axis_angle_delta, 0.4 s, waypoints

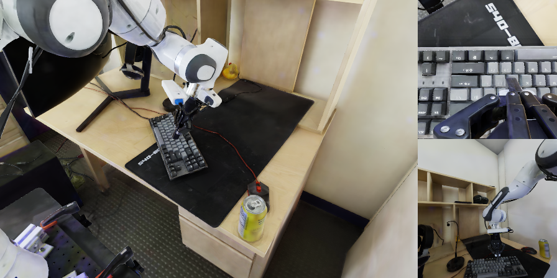R 571 26 70, -41 24 -88, 54 84 -3, 0. Camera 88 -469 629, 62 45 -64, 58 -81 0

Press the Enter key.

position: -4.9 -4.2 -0.5; rotation: 0.61 -0.69 0.40 1.7
